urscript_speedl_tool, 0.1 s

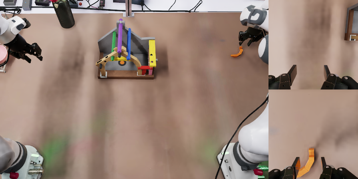R 699 1086 870, 0 100 -1, 100 0 -6, 47. L -466 883 604, 25 97 1, 97 -26 3, 59. Camera 1147, 1 89 45, 100 -1 0

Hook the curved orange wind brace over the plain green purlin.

speedl(in_tool([-0.001, 0.005, 0.057, 0.00, 0.00, 0.00]), a=5) # right
rq_move(117) # right
speedl(in_tool([0.000, 0.000, 0.000, 0.00, 0.00, 0.00]), a=5) # left
rq_move(82) # left
